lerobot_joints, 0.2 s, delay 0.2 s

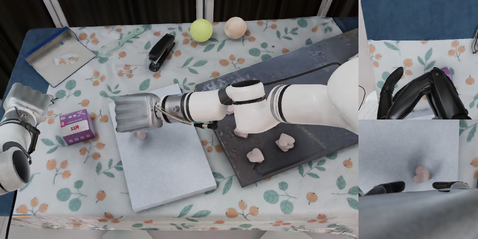R joints 87 -109 16 -46 -134 25 13, 405 171 54, 14 2 -99, -10 100 0, 45, tips -14 92 126, -24 130 141, -27 82 85, -45 82 84, -55 84 61. L joints -74 -69 29 -117 3 74 50, 371 417 105, -13 11 -99, 99 -2 -13, 54, tips 32 86 125, 48 131 135, 39 81 78, 58 80 75, 65 81 52. Camera 21 16 740, 50 8 -86, 4 -100 -7
{"right_j1.pos": 87.3, "right_j2.pos": -109.3, "right_j3.pos": 15.8, "right_j4.pos": -45.9, "right_j5.pos": -134.2, "right_j6.pos": 24.5, "right_j7.pos": 12.9, "right_grip.pos": 46, "right_thumb_x.pos": -14.0, "right_thumb_y.pos": 92.2, "right_thumb_z.pos": 126.1, "right_index_x.pos": -24.3, "right_index_y.pos": 129.8, "right_index_z.pos": 140.6, "right_middle_x.pos": -26.7, "right_middle_y.pos": 81.6, "right_middle_z.pos": 85.1, "right_ring_x.pos": -45.2, "right_ring_y.pos": 82.2, "right_ring_z.pos": 84.2, "right_little_x.pos": -55.0, "right_little_y.pos": 83.7, "right_little_z.pos": 61.5, "left_j1.pos": -74.1, "left_j2.pos": -69.0, "left_j3.pos": 29.3, "left_j4.pos": -116.8, "left_j5.pos": 2.9, "left_j6.pos": 74.4, "left_j7.pos": 49.9, "left_grip.pos": 57, "left_thumb_x.pos": 31.6, "left_thumb_y.pos": 86.3, "left_thumb_z.pos": 124.8, "left_index_x.pos": 48.2, "left_index_y.pos": 130.9, "left_index_z.pos": 134.8, "left_middle_x.pos": 38.9, "left_middle_y.pos": 81.2, "left_middle_z.pos": 77.9, "left_ring_x.pos": 58.3, "left_ring_y.pos": 79.9, "left_ring_z.pos": 75.3, "left_little_x.pos": 64.7, "left_little_y.pos": 80.9, "left_little_z.pos": 52.5}

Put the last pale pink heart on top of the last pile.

{"right_j1.pos": 89.1, "right_j2.pos": -111.5, "right_j3.pos": 14.8, "right_j4.pos": -42.1, "right_j5.pos": -134.3, "right_j6.pos": 25.9, "right_j7.pos": 14.8, "right_grip.pos": 46, "right_thumb_x.pos": -13.9, "right_thumb_y.pos": 92.5, "right_thumb_z.pos": 125.7, "right_index_x.pos": -24.3, "right_index_y.pos": 129.3, "right_index_z.pos": 140.5, "right_middle_x.pos": -26.6, "right_middle_y.pos": 81.6, "right_middle_z.pos": 85.0, "right_ring_x.pos": -45.2, "right_ring_y.pos": 82.2, "right_ring_z.pos": 84.1, "right_little_x.pos": -55.0, "right_little_y.pos": 83.6, "right_little_z.pos": 61.6, "left_j1.pos": -74.1, "left_j2.pos": -69.0, "left_j3.pos": 29.3, "left_j4.pos": -116.8, "left_j5.pos": 2.9, "left_j6.pos": 74.4, "left_j7.pos": 49.9, "left_grip.pos": 58, "left_thumb_x.pos": 31.3, "left_thumb_y.pos": 87.1, "left_thumb_z.pos": 124.0, "left_index_x.pos": 48.2, "left_index_y.pos": 130.8, "left_index_z.pos": 134.8, "left_middle_x.pos": 38.9, "left_middle_y.pos": 81.2, "left_middle_z.pos": 77.9, "left_ring_x.pos": 58.3, "left_ring_y.pos": 79.9, "left_ring_z.pos": 75.3, "left_little_x.pos": 64.7, "left_little_y.pos": 80.9, "left_little_z.pos": 52.5}
